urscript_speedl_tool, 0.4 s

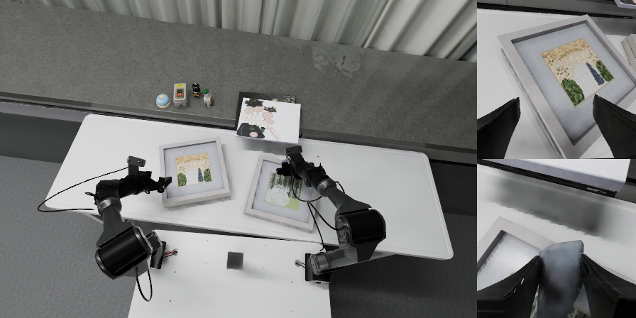R 226 923 462, -13 76 63, 98 0 20, 40. L -271 870 376, 41 71 57, 90 -24 -35, 85. Camera 1001, 2 89 46, 100 -2 0

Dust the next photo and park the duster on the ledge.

speedl(in_tool([-0.017, 0.003, 0.029, 0.00, 0.01, 0.00]), a=5) # right
rq_move(255) # right
speedl(in_tool([0.000, 0.000, 0.000, 0.00, 0.00, 0.00]), a=5) # left
rq_move(37) # left
